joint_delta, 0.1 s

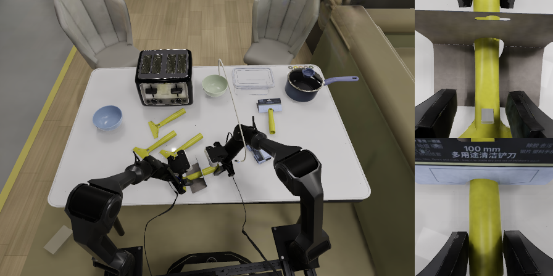R joints 20 121 -80 36 57 -104, 323 -32 32, -17 46 -87, 95 31 -2, 27. L joints -25 101 -46 -61 31 103, 291 80 38, 17 -53 -83, -96 -29 -1, 39. Camera -86 27 906, 54 -4 -84, -6 -100 0

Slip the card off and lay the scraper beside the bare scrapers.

R501500499504510500473 L502507506484489518501
